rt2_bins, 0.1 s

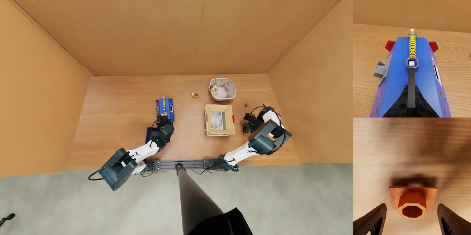R 216 -494 30, -19 -2 -98, 3 -100 2, 61. L 317 108 131, 94 6 -32, 7 -100 3, 6. Camera 19 35 896, 35 -1 -94, -2 -100 0

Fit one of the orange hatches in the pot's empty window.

0 128 128 127 128 128 128 86 129 128 128 128 128 128 255
